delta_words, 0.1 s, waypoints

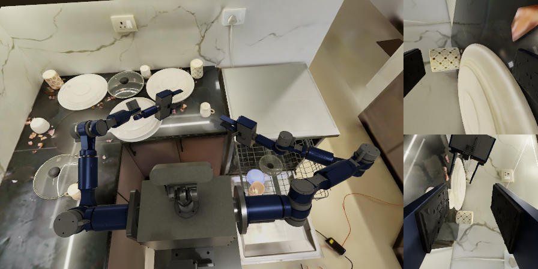R 96 892 635, -78 14 61, -11 -99 8, 40. L -147 980 868, 60 35 72, -20 93 -29, 85. Camera 1032, -1 85 53, 100 1 0

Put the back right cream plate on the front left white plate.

R right 0 tipaway 0 open 1 L down 2 away 1 cw 1 open 1
